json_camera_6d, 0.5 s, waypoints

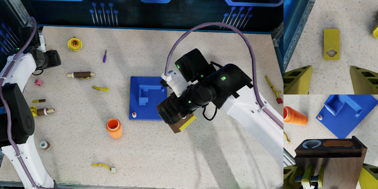R 102 41 676, -32 30 90, 74 -52 44, 76. L -391 -136 908, -16 -8 98, 95 -28 13, 57. Camera 826, 1 -43 -90
{"right": {"position": [0.102, 0.041, 0.676], "rotation": [-0.593, -0.804, 0.051, 0.737, -0.516, 0.436], "gripper": 0.076}, "left": {"position": [-0.391, -0.136, 0.908], "rotation": [-0.267, -0.956, -0.123, 0.950, -0.283, 0.135], "gripper": 0.057}}

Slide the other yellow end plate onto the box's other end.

{"right": {"position": [0.102, 0.041, 0.676], "rotation": [-0.593, -0.804, 0.049, 0.737, -0.517, 0.436], "gripper": 0.035}, "left": {"position": [-0.394, -0.131, 0.945], "rotation": [-0.272, -0.957, -0.106, 0.950, -0.284, 0.131], "gripper": 0.057}}
